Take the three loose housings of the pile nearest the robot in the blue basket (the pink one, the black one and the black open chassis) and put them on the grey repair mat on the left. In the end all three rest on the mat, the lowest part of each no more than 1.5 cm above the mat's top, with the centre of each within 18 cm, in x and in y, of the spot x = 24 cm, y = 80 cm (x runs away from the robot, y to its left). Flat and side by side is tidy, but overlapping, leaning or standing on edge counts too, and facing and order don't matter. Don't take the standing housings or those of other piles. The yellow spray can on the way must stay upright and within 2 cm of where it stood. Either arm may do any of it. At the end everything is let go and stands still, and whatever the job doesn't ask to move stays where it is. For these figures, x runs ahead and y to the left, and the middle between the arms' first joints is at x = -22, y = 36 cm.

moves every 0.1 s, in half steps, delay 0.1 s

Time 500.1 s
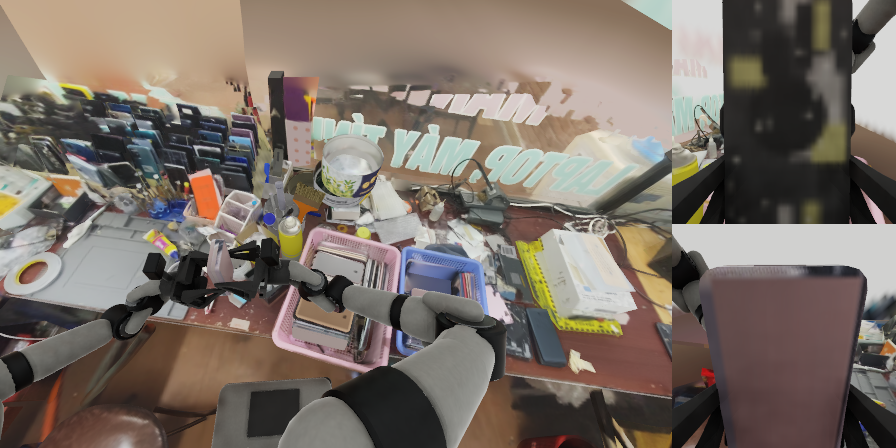C556 R451636307402483493493501600070e556599268 L455643307594466507508500400067e373617240

R500500498500500500515
L498496502
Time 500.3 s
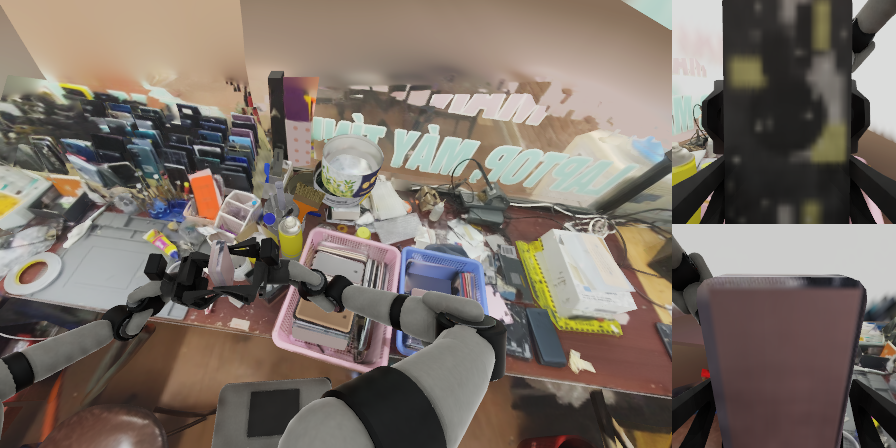C556 R451636307402483493493500600084e556599268 L455644307594466507507500400067e373617240

L498496502
hold
